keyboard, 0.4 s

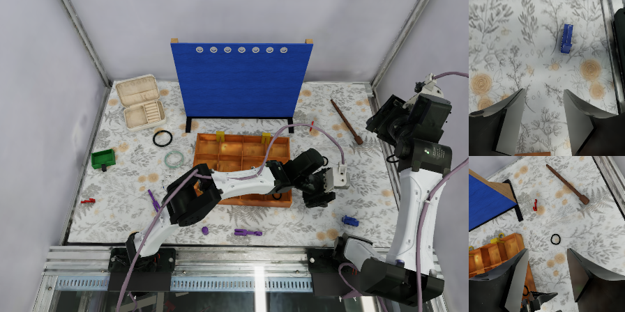R 390 650 472, 13 53 84, 89 31 -33, 47. L 291 882 354, 84 54 -10, -11 -1 -99, 47. Camera 981, 0 87 50, 100 0 0

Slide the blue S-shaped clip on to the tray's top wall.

R> d14 r12 s22 i2 e1 l8 x1 L> d15 f18 s19 e2
